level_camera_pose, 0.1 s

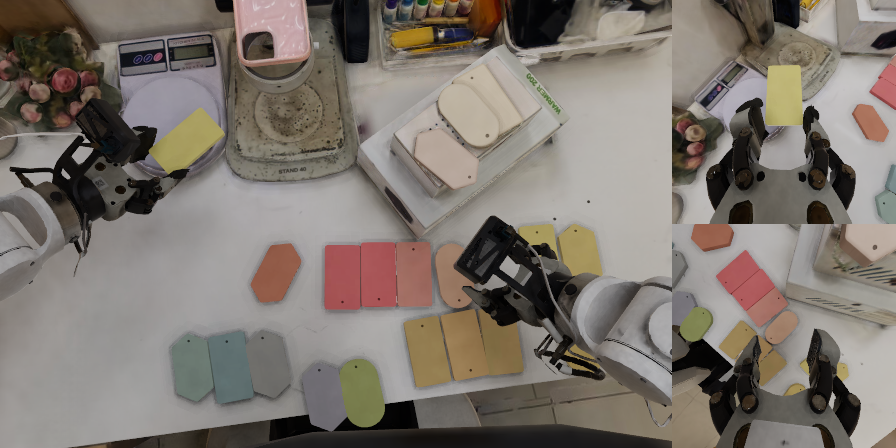R 188 787 88, -47 80 36, 60 -1 80, 68. L -225 794 235, 62 53 58, 68 0 -74, 51. Camera 903, 0 98 18, 100 0 0
R547697272453580536560499580068 L444699309562553558568500426051

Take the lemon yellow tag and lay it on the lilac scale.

R547697271453581536561499579069 L436703318554553565577500436010
